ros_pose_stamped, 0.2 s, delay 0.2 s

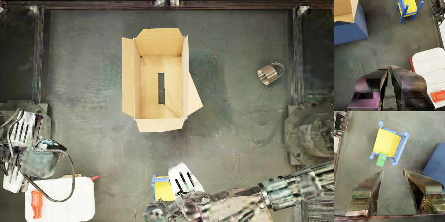R -141 -43 155, 1 18 -98, 89 44 9, 39. L -44 234 259, -7 -47 -88, -98 17 -1, 0. Camera -11 -10 848, 10 1 -99, 1 -100 -1
right_pose: {position: {x: -0.1405, y: -0.0433, z: 0.1553}, orientation: {x: -0.522, y: -0.848, z: -0.081, w: 0.042}}
right_gripper: {position: 0.0386}
left_pose: {position: {x: -0.0441, y: 0.2341, z: 0.2591}, orientation: {x: 0.623, y: -0.743, z: 0.160, w: 0.185}}
left_gripper: {position: 0.0000}

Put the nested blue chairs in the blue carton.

right_pose: {position: {x: -0.1381, y: -0.0352, z: 0.1479}, orientation: {x: -0.634, y: -0.770, z: -0.052, w: 0.039}}
right_gripper: {position: 0.0400}
left_pose: {position: {x: -0.0440, y: 0.2343, z: 0.2591}, orientation: {x: 0.622, y: -0.744, z: 0.161, w: 0.184}}
